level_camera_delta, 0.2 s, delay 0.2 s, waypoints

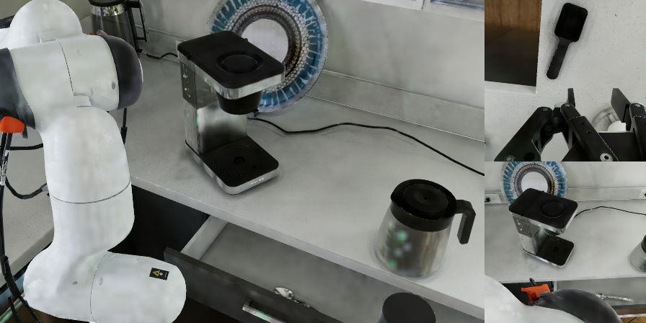R -479 760 1038, 1 99 13, -94 -3 34, 47. Camera 909, 0 63 78, 100 0 0

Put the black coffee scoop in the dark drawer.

R510588450486534504501
